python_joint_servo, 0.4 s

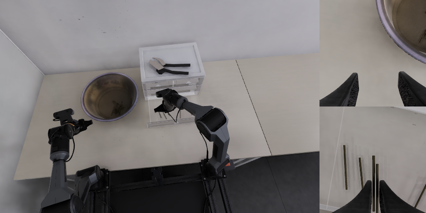R joints 41 108 -69 -6 44 23, 336 -98 64, 20 4 -98, 24 -97 0, 8. L joints 9 55 -41 2 50 -4, 227 353 199, 49 15 -86, 26 -96 -2, 45. Camera -115 -32 988, 46 -2 -89, -9 -100 -2
right.servo_j([0.714, 1.890, -1.209, -0.098, 0.769, 0.397])
right.gripper.move(0.008)
left.servo_j([0.153, 0.957, -0.708, 0.042, 0.869, -0.071])
left.gripper.move(0.045)

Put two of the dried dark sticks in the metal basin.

right.servo_j([0.840, 1.881, -1.469, -0.047, 0.868, 0.432])
right.gripper.move(0.000)
left.gripper.move(0.046)
